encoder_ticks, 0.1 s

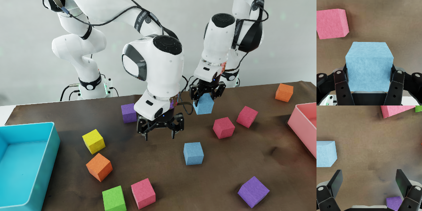R joints 16 15 16 -100 -9 115 38, 547 -83 166, 3 -4 -100, -1 -100 4, 87. L joints -11 -14 -28 -135 -8 125 -34, 382 122 151, 2 -2 -100, 6 -100 2, 61. Camera 963 -139 728, -71 9 -70, 12 99 0
2232,2222,2231,915,1943,3357,2477,87,1919,1885,1724,506,1961,3469,1657,61

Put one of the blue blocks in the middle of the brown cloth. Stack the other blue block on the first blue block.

2197,2169,2227,859,1992,3367,2409,88,1938,2000,1710,606,2030,3455,1620,21
